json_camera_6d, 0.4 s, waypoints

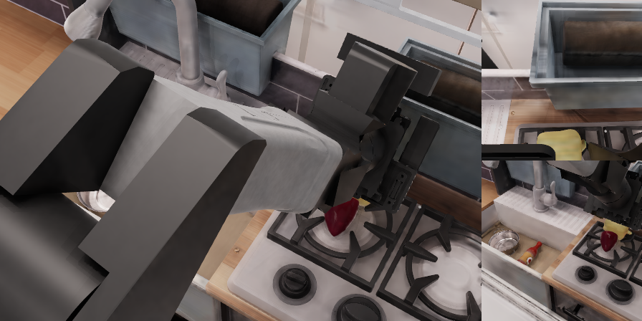R 134 14 687, 40 -11 91, 84 44 -32, 74. Camera 775, 0 -58 -81
{"arm": {"position": [0.134, 0.014, 0.687], "rotation": [0.359, -0.893, -0.272, 0.841, 0.436, -0.320], "gripper": 0.074}}

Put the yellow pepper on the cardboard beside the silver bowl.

{"arm": {"position": [0.132, 0.022, 0.695], "rotation": [0.372, -0.894, -0.252, 0.841, 0.439, -0.316], "gripper": 0.073}}
